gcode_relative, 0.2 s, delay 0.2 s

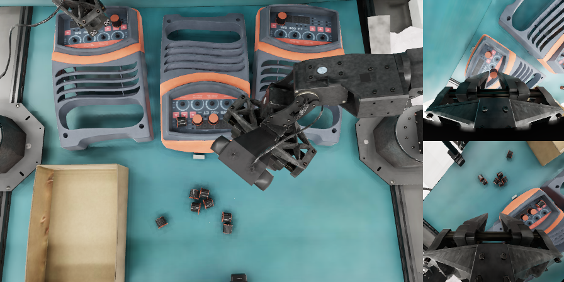R -47 -97 149, -28 18 -94, 66 75 -5, 31. L 237 216 147, 7 -7 -100, -79 -61 -1, 20. Camera -128 -12 675, 20 -2 -98, -2 -100 1

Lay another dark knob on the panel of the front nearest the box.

T1 G91 G1 X-25.5 Y8.1 Z-1.6 A0.7 B0.2 C5.6 S31.4
T2 G91 G1 X3.0 Y1.0 Z-10.1 A-0.1 B-0.1 C0.0 S6.7
